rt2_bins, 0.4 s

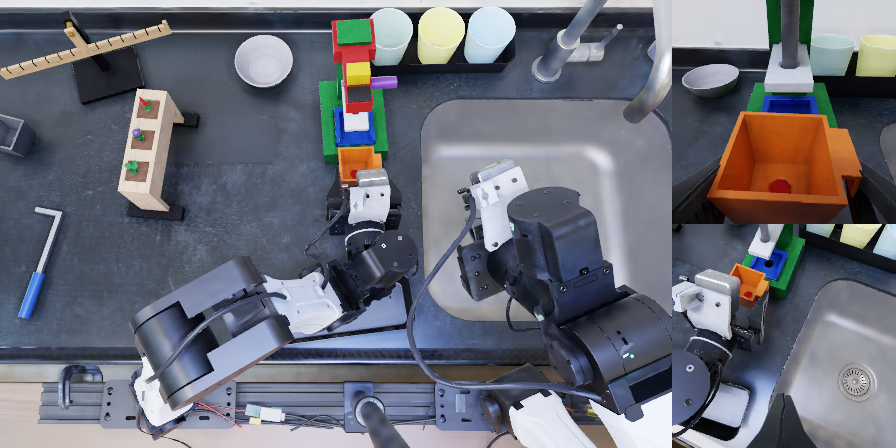R 216 -160 254, 56 23 -80, 38 -92 0, 0. L 339 -35 90, 98 7 -21, 6 -100 -2, 64. Camera 60 0 885, 24 0 -97, 1 -100 0

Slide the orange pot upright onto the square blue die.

0 128 128 128 128 128 128 255 136 126 126 128 128 129 193
